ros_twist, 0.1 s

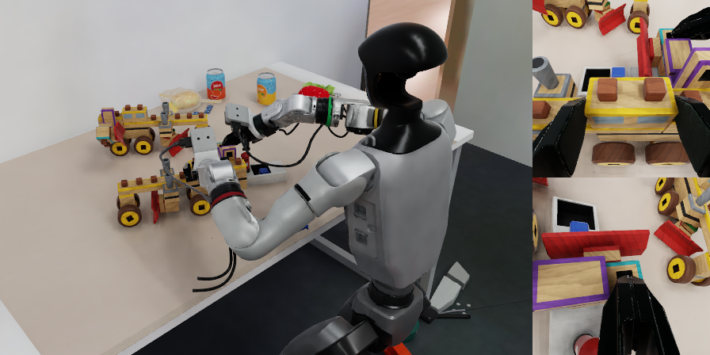R 448 66 100, 66 50 -56, 75 -52 41, 0. L 372 181 116, 82 -39 -42, -42 -91 2, 63. Camera -525 738 754, 65 -54 -54, -64 -77 -1

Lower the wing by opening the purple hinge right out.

right_twist: {linear: {x: 0.001, y: -0.002, z: -0.024}, angular: {x: -0.06, y: 0.05, z: 0.01}}
right_gripper: {position: 0.000}
left_twist: {linear: {x: 0.000, y: 0.000, z: 0.000}, angular: {x: 0.00, y: 0.00, z: 0.00}}
left_gripper: {position: 0.050}
